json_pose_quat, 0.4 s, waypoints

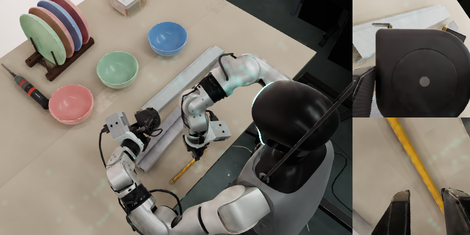R 207 29 59, -1 -3 -100, -87 49 0, 19. L 345 77 125, 39 -86 -32, -57 -50 65, 58. Camera -67 399 1026, 35 -37 -86, -73 -68 0
{"right": {"position": [0.207, 0.029, 0.059], "rotation": [0.015, 0.504, -0.863, 0.011], "gripper": 0.019}, "left": {"position": [0.345, 0.077, 0.125], "rotation": [0.474, 0.798, -0.158, 0.336], "gripper": 0.058}}

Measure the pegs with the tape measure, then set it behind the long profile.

{"right": {"position": [0.208, 0.017, 0.068], "rotation": [0.027, 0.057, -0.998, -0.008], "gripper": 0.020}, "left": {"rotation": [0.474, 0.798, -0.159, 0.336], "gripper": 0.017}}
